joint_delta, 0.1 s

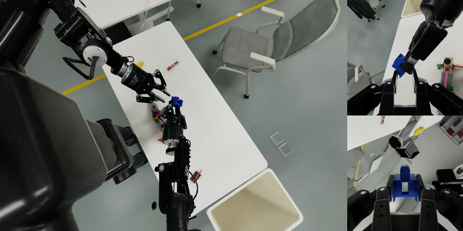R joints 52 -37 1 98 -69 -13 5, 363 12 305, 47 83 -29, -49 52 70, 37. L joints -79 43 -6 -127 -62 44 -10, 339 47 344, 51 -54 -67, -85 -25 -46, 29. Camera 280 -142 846, 11 21 -97, 89 -46 0

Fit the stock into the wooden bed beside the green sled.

R525497477510422489466487 L367483557554529497637499
